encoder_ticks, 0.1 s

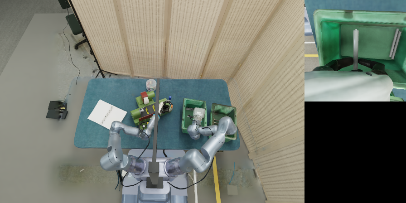R joints 50 -63 23 -125 10 84 -61, 390 -311 168, -10 0 -99, 99 -6 -10, 9, tips 1 107 98, -20 121 130, -26 79 87, -42 75 79, -59 69 78. L joints -65 -111 -32 -90 28 67 -14, 447 -121 235, 16 -99 0, 99 16 0, 22, tips 1 94 114, 21 119 144, 30 69 105, 44 68 91, 58 62 77. Camera -152 -7 1407, 48 3 -88, 3 -100 -2
2612,1326,2312,629,2164,2999,1353,9,1,107,98,-20,121,130,-26,79,87,-42,75,79,-59,69,78,1309,781,1680,1028,2366,2805,1893,22,1,94,114,21,119,144,30,69,105,44,68,91,58,62,77

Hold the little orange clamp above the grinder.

2645,1300,2323,736,2289,2901,1296,0,1,107,99,-20,121,130,-26,79,87,-42,75,79,-59,69,78,1309,781,1680,1028,2366,2805,1893,0,1,94,114,21,119,144,30,69,105,44,68,91,58,62,77
